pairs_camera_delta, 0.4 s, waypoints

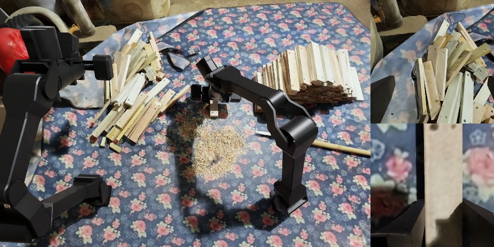R 115 -104 863, 2 9 100, 100 3 -3, 26. L -281 -181 615, 4 -48 88, 100 5 -2, 86. Camera 781, -1 -38 -93

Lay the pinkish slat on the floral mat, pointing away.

R: position x=+0 y=+2 z=+5 rotation rx=+0.2 ry=-0.2 rz=-0.4 grip=+18 | L: position x=+0 y=+0 z=+0
